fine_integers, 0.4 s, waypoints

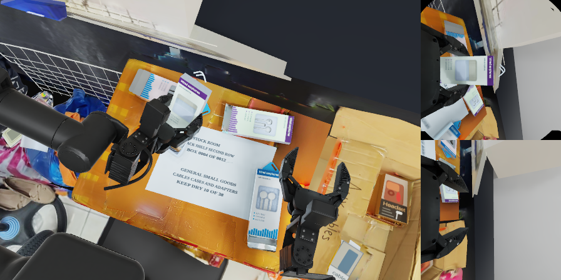R 485 -286 211, 96 12 -27, 12 -99 0, 101. L 464 52 143, 81 -14 -56, -17 -99 0, 80. Camera 246 -118 1001, 19 9 -98, 44 -90 0
48501,-28587,21138,-24370,-1503,-18566,10056,46397,5216,14335,26984,-2324,14283,8017

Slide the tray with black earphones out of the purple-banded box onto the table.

48497,-28572,21122,-24371,-1506,-18561,9993,47323,5101,13299,27575,-2350,13240,6624
